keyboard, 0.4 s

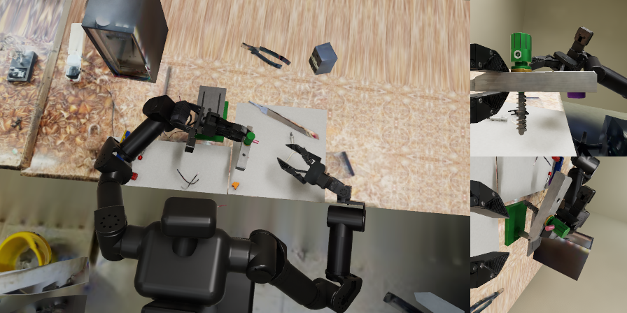R 178 1255 377, -78 18 61, 52 -36 77, 50. L 44 1251 439, 95 20 -25, -24 96 -16, 26. Camera 1445, 0 96 28, 100 0 0

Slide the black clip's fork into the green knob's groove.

R> d14 f15 k3 e3 L> x26
